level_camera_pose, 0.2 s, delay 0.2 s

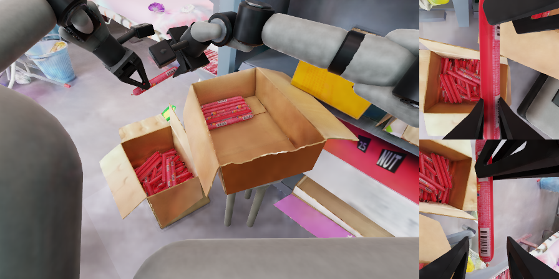R -100 261 513, -61 73 31, -54 -66 52, 38. L -170 289 477, 47 87 17, 59 -17 -79, 14. Base. Camera 864, 0 72 69, 100 0 0
R475565378439573531446434552038 L457572369547587517559483421014 B500500500

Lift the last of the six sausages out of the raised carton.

R487561375443577527450441563040 L456576368547585524566484426007
